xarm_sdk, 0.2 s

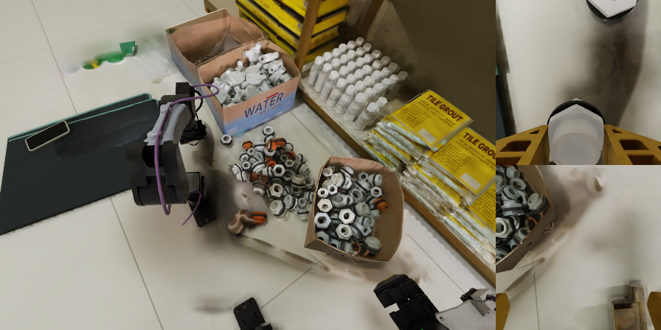R 271 -273 316, 47 0 -88, 1 -100 1, 93. L 73 420 97, 2 23 -97, 98 -19 -2, 30. Camera 33 -87 784, 22 41 -89, 89 -46 1
right.set_servo_cartesian([270.5, -273.3, 316.4, 179.3, -28.1, 1.0])
right.set_gripper_position(850)
left.set_servo_cartesian([73.3, 420.1, 97.1, -178.7, -13.6, 78.6])
left.set_gripper_position(271)

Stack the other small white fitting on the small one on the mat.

right.set_servo_cartesian([270.4, -273.3, 316.4, 179.3, -28.1, 0.9])
left.set_servo_cartesian([46.7, 442.6, 109.1, -179.7, -11.9, 76.0])
left.set_gripper_position(222)
